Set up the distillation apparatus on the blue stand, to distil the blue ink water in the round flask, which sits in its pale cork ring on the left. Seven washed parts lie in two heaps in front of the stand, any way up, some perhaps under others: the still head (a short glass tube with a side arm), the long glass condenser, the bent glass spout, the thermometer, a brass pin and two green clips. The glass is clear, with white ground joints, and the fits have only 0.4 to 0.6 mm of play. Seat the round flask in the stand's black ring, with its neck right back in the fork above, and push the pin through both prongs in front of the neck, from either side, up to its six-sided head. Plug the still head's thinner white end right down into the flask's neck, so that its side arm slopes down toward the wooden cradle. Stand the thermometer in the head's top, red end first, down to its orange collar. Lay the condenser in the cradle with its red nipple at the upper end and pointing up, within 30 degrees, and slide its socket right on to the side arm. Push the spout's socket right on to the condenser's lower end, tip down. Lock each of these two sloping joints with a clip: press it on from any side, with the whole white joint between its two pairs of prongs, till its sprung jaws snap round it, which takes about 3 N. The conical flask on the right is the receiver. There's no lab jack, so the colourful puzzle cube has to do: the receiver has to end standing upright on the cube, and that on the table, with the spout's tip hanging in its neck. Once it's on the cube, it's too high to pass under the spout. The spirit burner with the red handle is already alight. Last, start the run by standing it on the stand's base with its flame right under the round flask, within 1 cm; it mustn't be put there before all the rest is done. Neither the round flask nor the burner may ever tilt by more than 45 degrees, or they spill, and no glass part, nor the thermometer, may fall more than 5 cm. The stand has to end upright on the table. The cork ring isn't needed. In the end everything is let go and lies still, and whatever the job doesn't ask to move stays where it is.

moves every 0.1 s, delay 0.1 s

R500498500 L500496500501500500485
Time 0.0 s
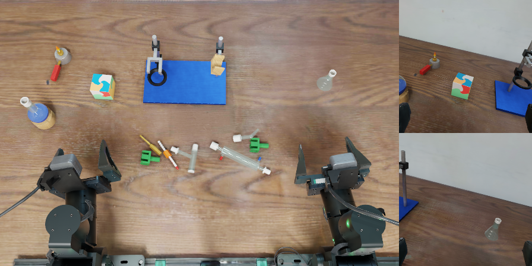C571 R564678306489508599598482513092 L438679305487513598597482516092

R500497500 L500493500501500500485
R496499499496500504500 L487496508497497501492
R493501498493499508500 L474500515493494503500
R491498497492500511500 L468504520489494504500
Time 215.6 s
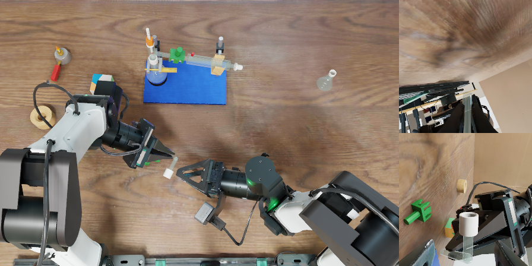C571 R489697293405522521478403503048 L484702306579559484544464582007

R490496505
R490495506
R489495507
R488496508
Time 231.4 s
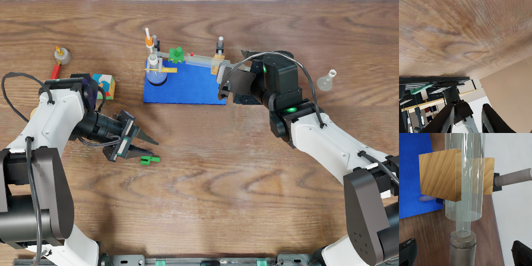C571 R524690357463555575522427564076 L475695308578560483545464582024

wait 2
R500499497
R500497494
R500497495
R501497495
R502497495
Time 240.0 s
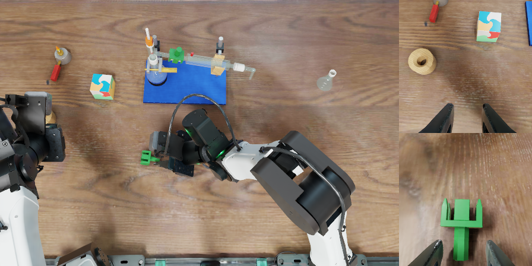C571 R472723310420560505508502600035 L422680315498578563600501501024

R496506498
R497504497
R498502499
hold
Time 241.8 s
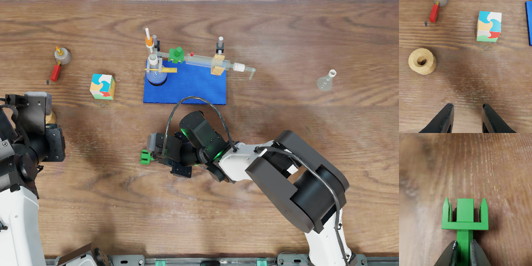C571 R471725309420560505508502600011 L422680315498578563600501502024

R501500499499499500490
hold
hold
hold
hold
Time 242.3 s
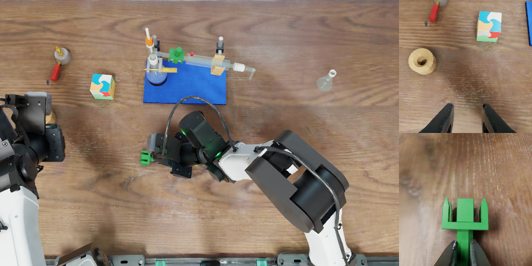C571 R471725309420560504507503600011 L422680315498578563600501502024

hold
hold
R499495501501500501490 L501503501499500500514
R498490501502500501490 L501507502497500500514
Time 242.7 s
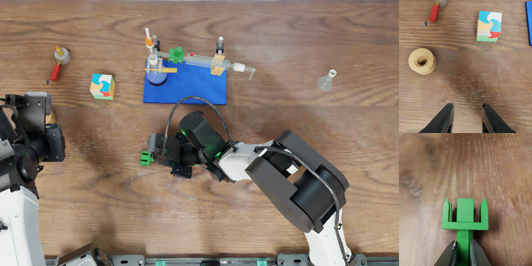C571 R471725309420560503507504600011 L422680315498578563600501502027

R498487501 L505517511500501500507
R499485502 L510527521504501500500
R500482502 L516536525504502498500
R499482502503501502490 L513529514500500497500
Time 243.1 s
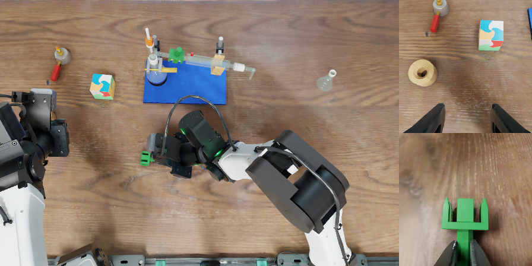C571 R471725308421561502507505600011 L424685322497572569600505499037

R498478503503501503490 L512528514500500497514
R499474503503501503490 L512527520504500498514
R499471503503501502490 L515535524504500497507
R505472505503503501490 L516541522503500496514
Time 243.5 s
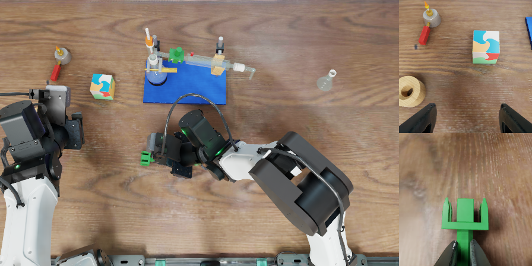C571 R472722308421562502507505600011 L427693329498567574600505498051

R511474508502506501490 L515541523503500496514
R515477509501508500490 L515540522503500496507
R520479511499512499490 L515540522502500496514
R523481511497515498490 L514540523501500497514
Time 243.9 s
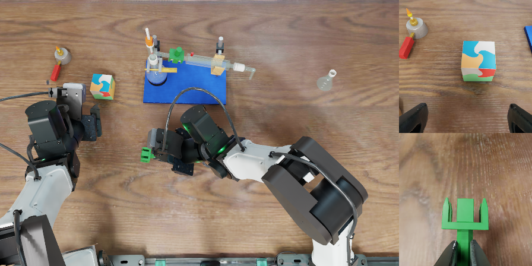C571 R473717309421561504509505599011 L431702338500560580600505497068

R521483509497515499490 L512536519500500497507
R525483512496519499490 L508529521501499497500
R530484514493523499490 L505521527503499497500
R534483517492527499490 L504514521502499497500
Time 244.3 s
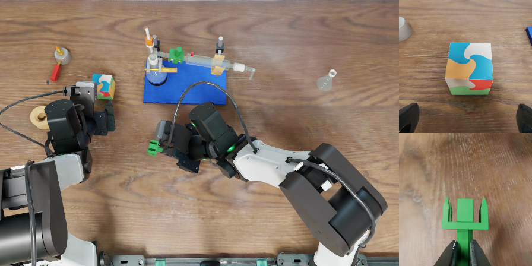C571 R479712312424563513524509597011 L434713346502556583600503496078

R535482519492529499490 L503504516
R535483518491529499490 L502497512
R536484518491529500490 L502496511
R534478522493529501490 L502496510
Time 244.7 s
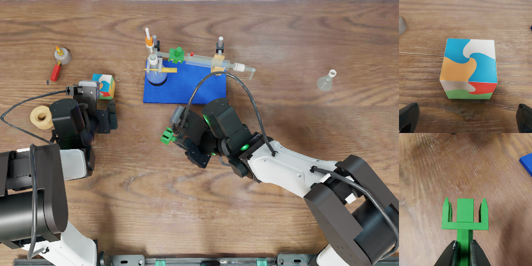C571 R487707317429566525545516588011 L434715347502556583600502497078

R531472525494529502490 L503497510
R522476520497522502490 L502498508
R521475521498522502490 L501500504
R525475521497524502490
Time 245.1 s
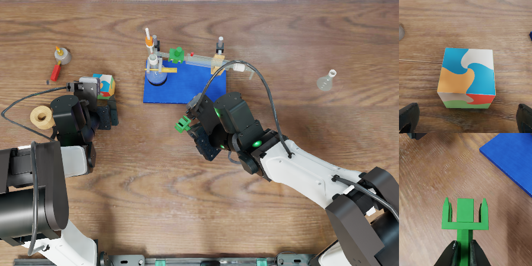C571 R495703321437569535565523573011 L434714349502555584600501497078

R530472524497528502490
R532468526497529502490
R532468526497529502490
R533469526497530502490
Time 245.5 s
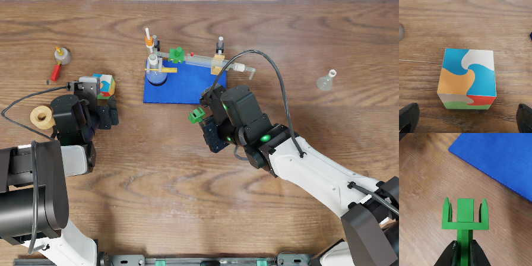C571 R504699325447574542580527553011 L434714350502555584600501497078

R533469525497530502490
R534470524497530502490
R534474524497530501490
R534478524496530500490
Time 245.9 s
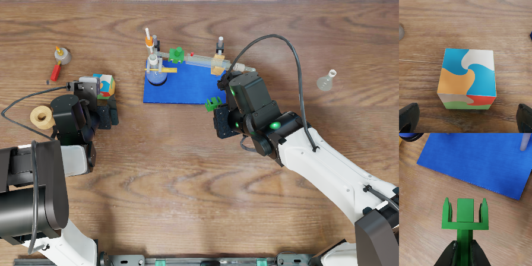C571 R512695330460579546591530528011 L434714350502555584600501497078

R532479523497528500490
R529481522498525500490
R525486518499521499490
R521491516499518499490
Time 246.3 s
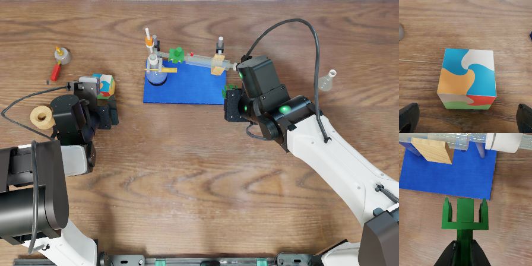C571 R519689335470582549595530508011 L434714350502555584600501497078

R518493515499515499490
R516494515500513499490
R514494513501511499490
R509496511501507499490
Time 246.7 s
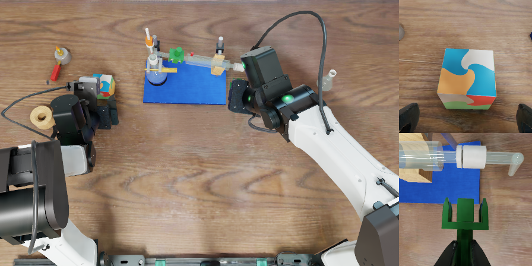C571 R522688338475584549595530496011 L434714350502555584600501497078

R505497510502505500490
R502497510502504500490
R500497510501503500490
R501496510502503500490
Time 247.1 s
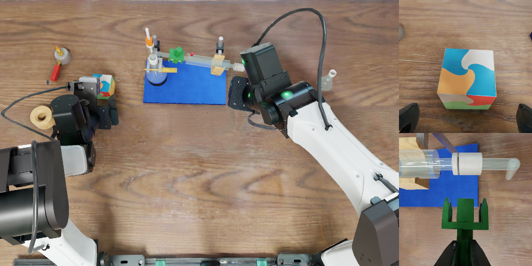C571 R522688339476584549595530494011 L434714350502555584600501497078

R502496507502503500490
R504497504502503500490
R504497504502503500490
R504497504502503500490
R504497504502503500490
R504497504
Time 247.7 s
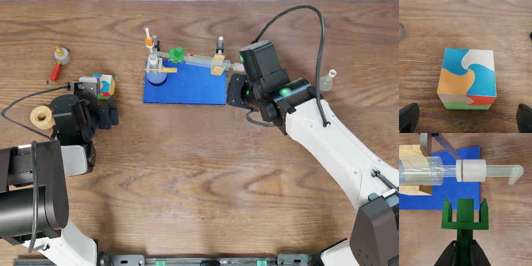C571 R522688340476584549595531494011 L434714350502555584600501497078

R504498503
R503498502
R503499501
R502499500
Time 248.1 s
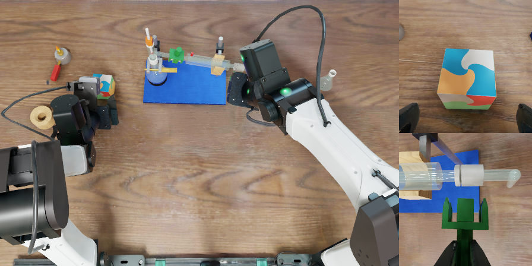C571 R522688341477583550595531493011 L434714350502555584600501497078

hold
hold
hold
hold
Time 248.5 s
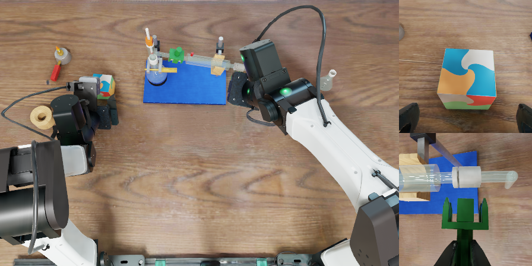C571 R523687342477583551595531492011 L434714350502555584600501497078

R501500502500499501490
R502500504500497501490
R502500505499496501490
R500500505499494502490
R496500503499494502490
R494500502499495501490
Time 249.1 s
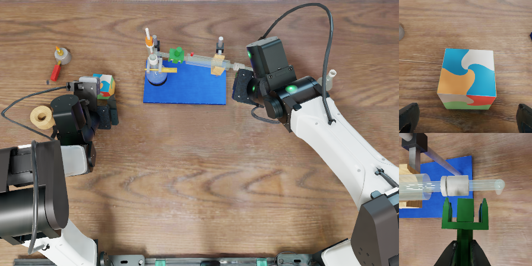C571 R525687343477583551595531492011 L434714350502555584600501497078

R493500502499495501490
R493500502499496501490
R494501502499496501490
R495501501499496500490
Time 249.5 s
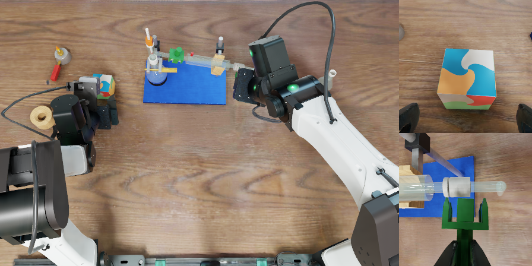C571 R525687343476582551595532493011 L434714350502555584600501497078

R496502501499497500490
R497502500
R499502499
hold
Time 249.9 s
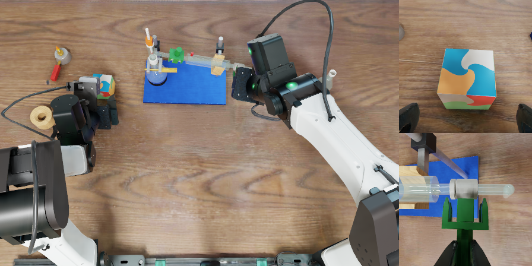C571 R524687344474582550595532496011 L434714350502555584600501497078

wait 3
R499501502
R499501504
R499501504
R500501502
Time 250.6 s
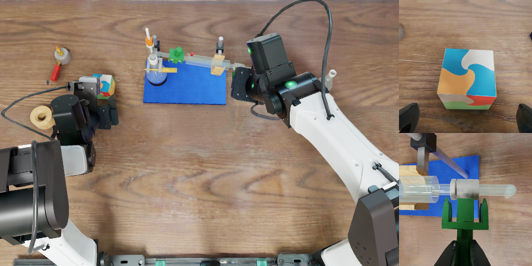C571 R523687344474583550595532496011 L434714350502555584600501497078

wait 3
R500500503
R500501505
R500501507
R500501507
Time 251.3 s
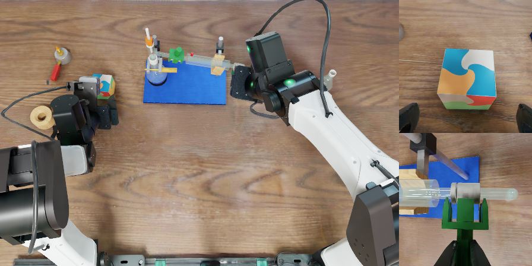C571 R523688345474583550595532496011 L434714350502555584600501497078

R500500507
R500500508
R500500509
R501500510
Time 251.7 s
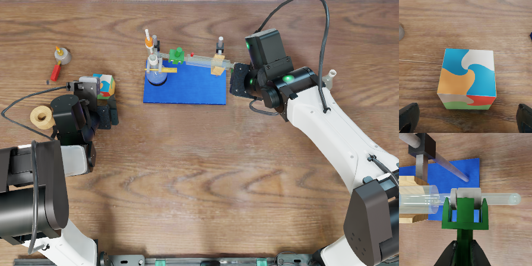C571 R523688347474583549595532496011 L434714350502555584600501497078

R501500510
R501500510
R501500507
R501499505
